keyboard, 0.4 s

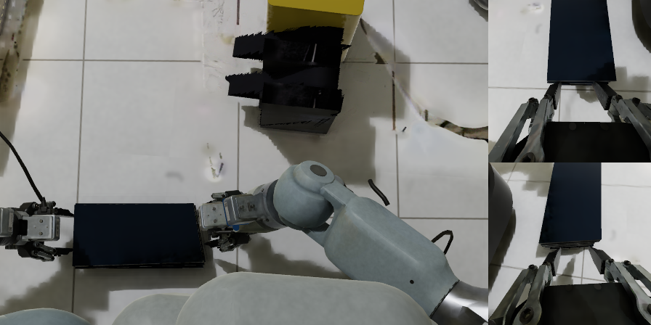R -69 1377 108, -54 83 -9, -16 0 99, 56. L -305 1373 98, 55 84 1, 2 -1 -100, 56. Camera 1434, 0 99 16, 100 0 0

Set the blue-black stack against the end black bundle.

R> d47 f1 w14 e2 x1 L> d47 w21 e2
